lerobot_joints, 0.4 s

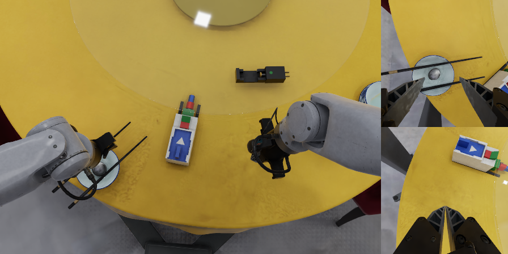R joints 19 -43 -62 -99 43 2 37, 340 -190 92, -8 33 -94, 97 23 0, 0. L joints 60 -27 -32 -123 -141 -7 79, 306 197 93, 15 1 -99, 65 -75 9, 73. Camera 130 -48 940, 31 3 -95, 8 -100 0
{"right_j1.pos": 19.3, "right_j2.pos": -43.2, "right_j3.pos": -62.1, "right_j4.pos": -99.3, "right_j5.pos": 43.2, "right_j6.pos": 2.3, "right_j7.pos": 36.5, "right_grip.pos": 0, "left_j1.pos": 59.8, "left_j2.pos": -27.3, "left_j3.pos": -31.8, "left_j4.pos": -123.3, "left_j5.pos": -140.5, "left_j6.pos": -6.8, "left_j7.pos": 79.1, "left_grip.pos": 88}

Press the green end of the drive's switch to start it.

{"right_j1.pos": 19.3, "right_j2.pos": -43.2, "right_j3.pos": -62.1, "right_j4.pos": -99.3, "right_j5.pos": 43.2, "right_j6.pos": 2.3, "right_j7.pos": 36.5, "right_grip.pos": 0, "left_j1.pos": 59.8, "left_j2.pos": -23.5, "left_j3.pos": -32.1, "left_j4.pos": -124.8, "left_j5.pos": -144.2, "left_j6.pos": -9.5, "left_j7.pos": 78.7, "left_grip.pos": 89}
